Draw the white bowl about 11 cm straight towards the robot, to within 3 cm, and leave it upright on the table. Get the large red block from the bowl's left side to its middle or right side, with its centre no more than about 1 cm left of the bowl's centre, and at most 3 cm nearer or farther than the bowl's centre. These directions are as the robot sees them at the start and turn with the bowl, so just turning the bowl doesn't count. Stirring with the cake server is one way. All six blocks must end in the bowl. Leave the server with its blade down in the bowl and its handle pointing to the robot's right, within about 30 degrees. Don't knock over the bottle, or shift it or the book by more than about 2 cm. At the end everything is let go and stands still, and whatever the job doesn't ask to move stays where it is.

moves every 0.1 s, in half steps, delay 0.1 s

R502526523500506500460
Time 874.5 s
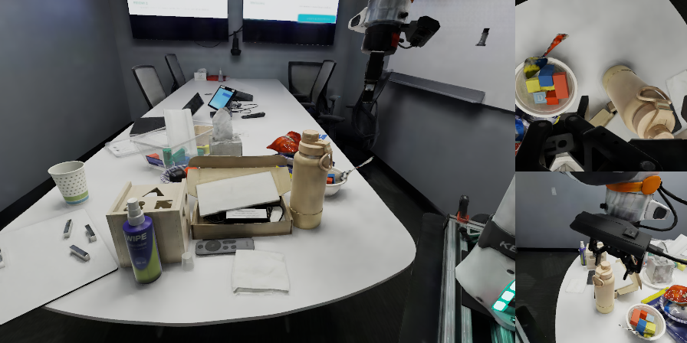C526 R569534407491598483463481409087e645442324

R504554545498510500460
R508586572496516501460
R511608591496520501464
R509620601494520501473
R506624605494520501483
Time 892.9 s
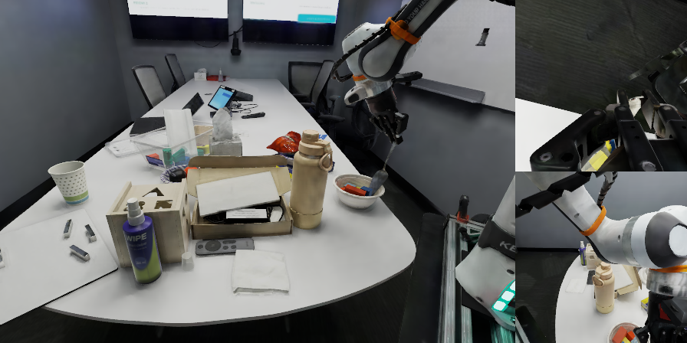C526 R612566438553585496528478406020e615439351

R499498506
R499498504
hold
hold
hold
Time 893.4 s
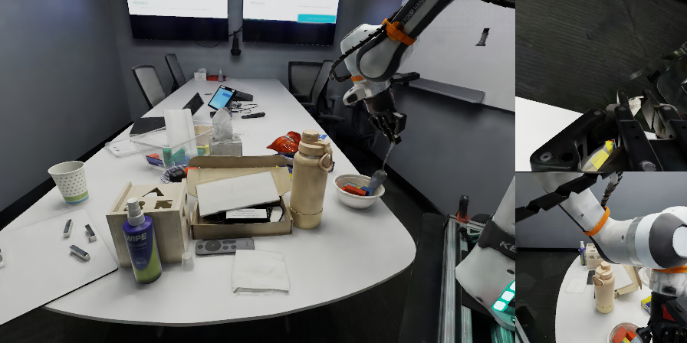C526 R612567439553584496528477407020e614440353

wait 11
R501498496500500500530
R501498496500500500530
R501498496500500500530
R501498496500500500521
R501498496500500500513
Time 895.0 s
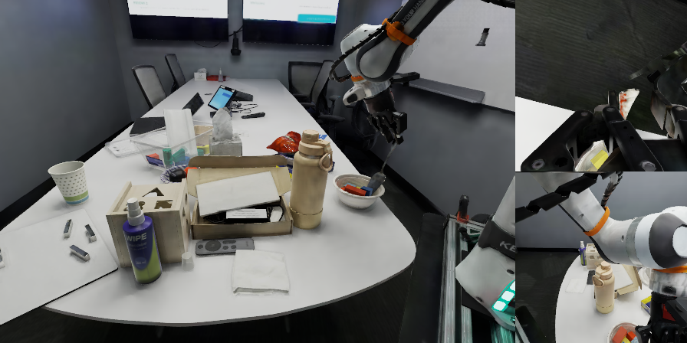C526 R612567439553584496528477407042e614440353

hold
hold
hold
hold
hold
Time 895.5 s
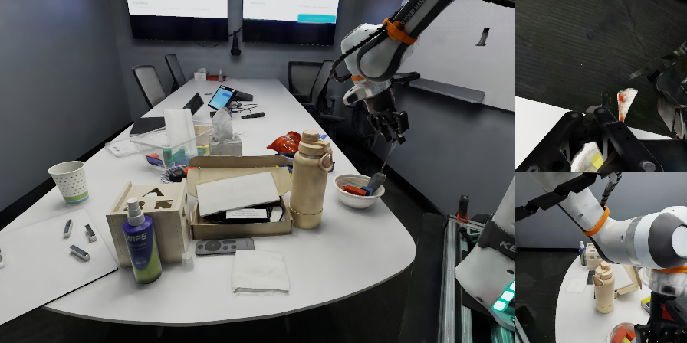C526 R612566439553585496528477407050e614440352

hold
hold
hold
R479502482499496504524
R455506464499492508524
R455506464499492508521
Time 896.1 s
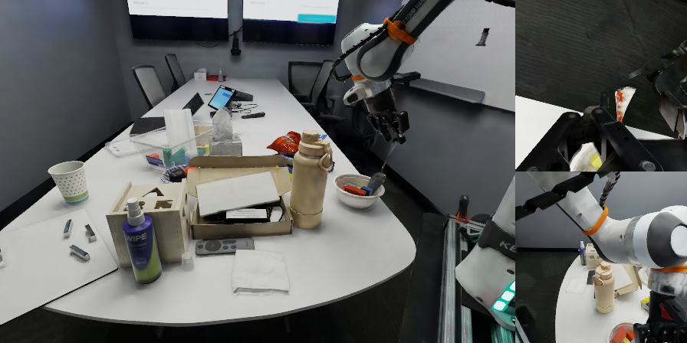C526 R611566438553585496529477407058e615440352

R446520460497484516511
R442534460496476526500
R438548461494470534500
R438554461494464537500
R440556461494462537500
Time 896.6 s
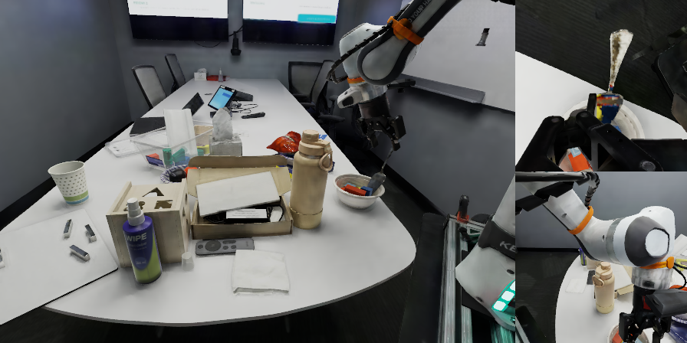C526 R600572430542591500546479414074e618439348

R440556461494462537500
R439554463491462539500
R439554463491462539500
R457538478495474530500
R463534481496476526500
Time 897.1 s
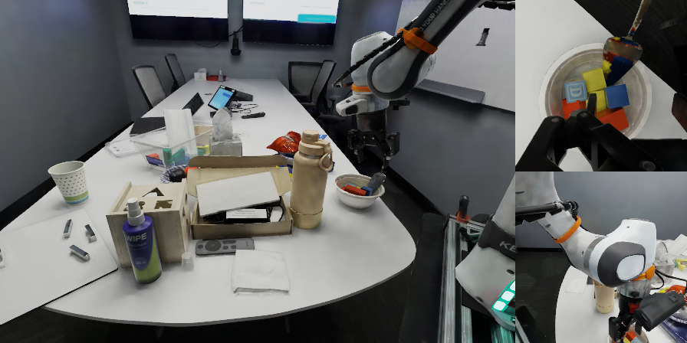C526 R589582422522598502568486428074e620438346

R464532484498476524500
R462532485498478524500
R473526491499484518500
R478524496497486516500
R482522501500488514500
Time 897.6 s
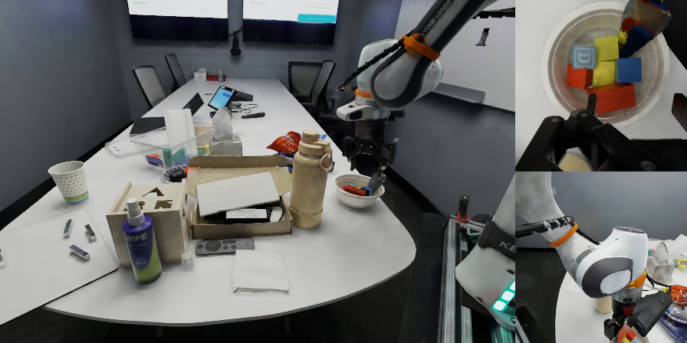C526 R584586418511599501577492437074e620438347

R484524501500488512500
R485524504500488510500
R487524504500490510500
R489524506500490510500
R491524507501492508500
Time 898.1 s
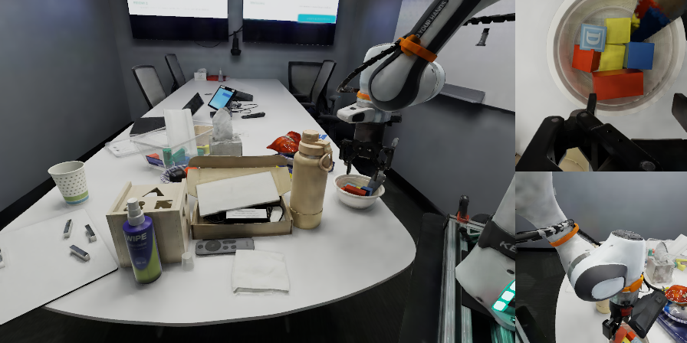C526 R580588416503600500582497443074e619439347

R494522509501494506500
R498518514503496505500
R501514516
R503512517
R503512517
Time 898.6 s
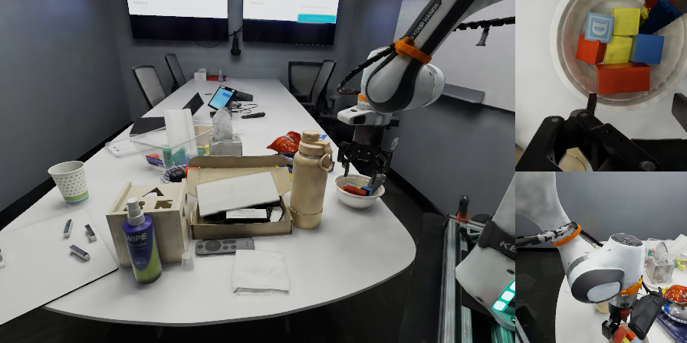C526 R578590415500600499584499445074e618439349

R503510517
R504510513
R505508509
R501504506
R499500504
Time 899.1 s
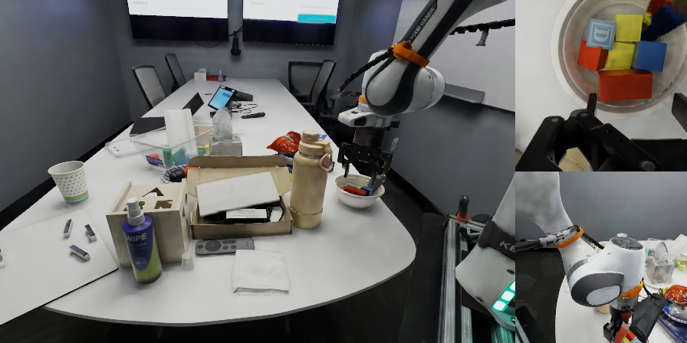C526 R579591416500600500584500445074e617439350

R497498504
R497496504
R499496504
R500498502
hold
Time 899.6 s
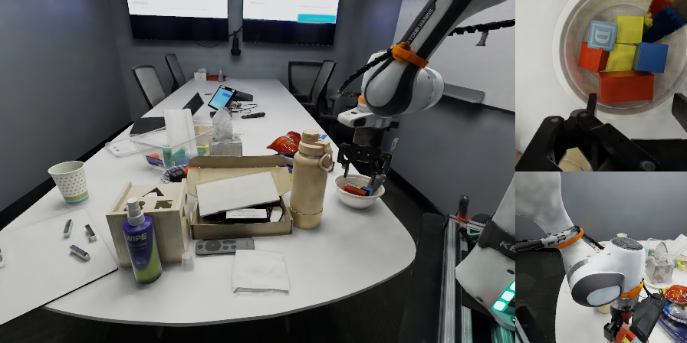C526 R579591417500600501584501445074e616439350

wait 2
R502512502
R503526507498498498500
R503538507
R503548507
R503552507501496496500
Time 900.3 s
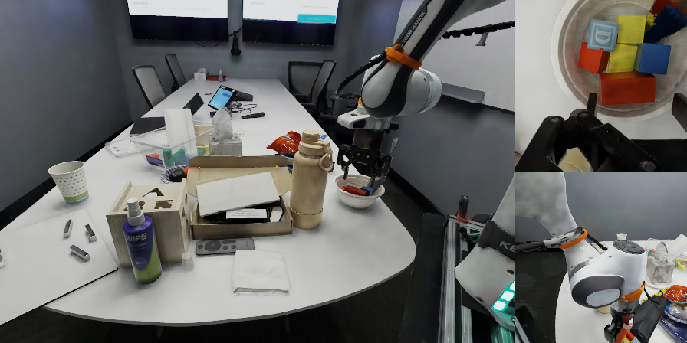C526 R579594417499600499584501446074e613440352

R503554507503494496500
R501542506
R499530504
R497518504
R497508504
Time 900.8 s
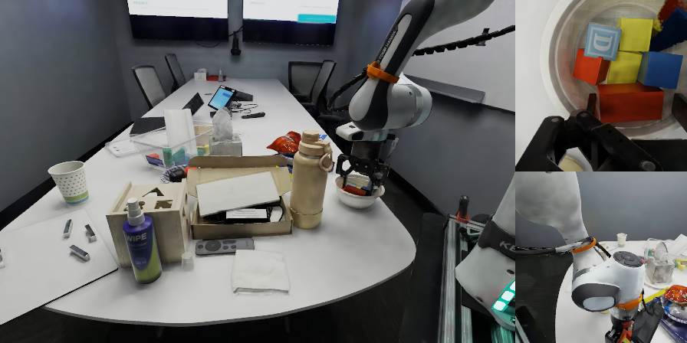C526 R580601417500600500585500447074e603442356

R495504503500500500460
R496502501500500500460
R498502500500500500460
R500504498500500500460
R502504498500500500460
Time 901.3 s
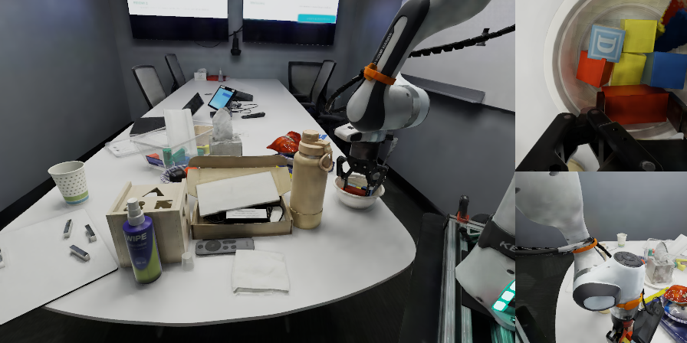C526 R579601418500600500585500448059e602443357

R502504498500500500460
R502504498500500500460
hold
hold
hold
